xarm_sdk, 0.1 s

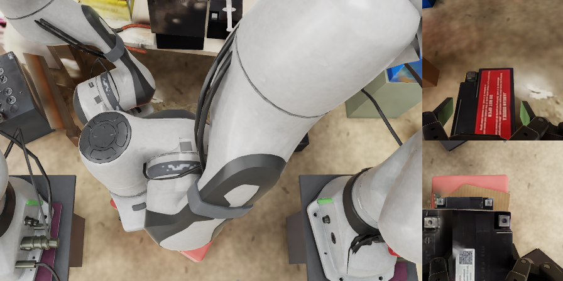R 19 56 381, -8 -12 -99, -85 53 1, 66. L 368 170 67, 62 5 -78, -11 -98 -14, 88. Camera -108 6 1216, 29 -7 -95, -2 -100 7
right.set_servo_cartesian([19.0, 55.7, 380.9, 179.7, -8.4, -121.7])
right.set_gripper_position(630)
left.set_servo_cartesian([368.0, 169.5, 66.7, -169.6, -37.4, -12.5])
left.set_gripper_position(847)

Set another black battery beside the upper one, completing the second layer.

right.set_servo_cartesian([19.1, 54.1, 377.7, 179.9, -8.3, -121.6])
right.set_gripper_position(300)
left.set_servo_cartesian([368.0, 169.3, 66.7, -169.7, -37.4, -12.5])
left.set_gripper_position(812)
